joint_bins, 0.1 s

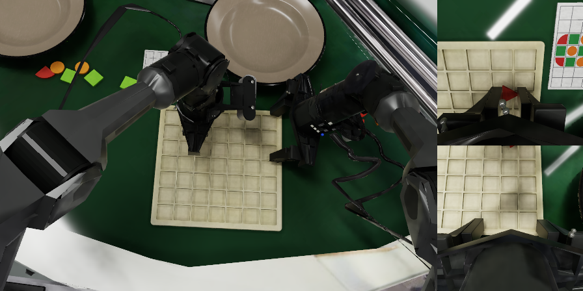R joints 12 122 -76 39 53 73, 365 -105 21, -5 50 -86, 100 10 0, 76. L joints -35 129 -100 -1 68 51, 361 42 22, 0 0 -100, 100 8 0, 19. Camera -7 -1 865, 37 0 -93, 12 -99 5

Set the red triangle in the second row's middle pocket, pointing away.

128 128 128 128 128 128 231 135 124 134 128 126 135 17
